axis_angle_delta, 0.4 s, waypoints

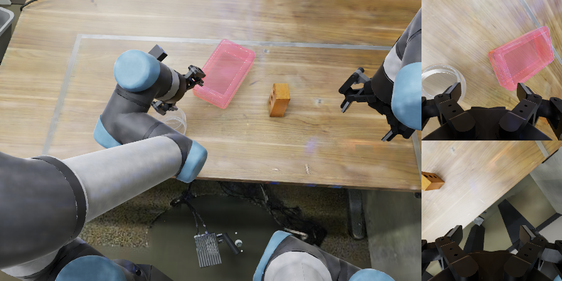R 323 -249 302, -5 1 -100, -66 -75 3, 85. L 480 119 124, 39 -26 -88, 55 -70 45, 85. Camera -11 48 896, 42 0 -91, 4 -100 2

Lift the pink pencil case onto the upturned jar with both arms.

left position: 1.3 -1.9 -1.2; rotation: 0.46 -0.12 -0.88 34.3; gripper: 8.5
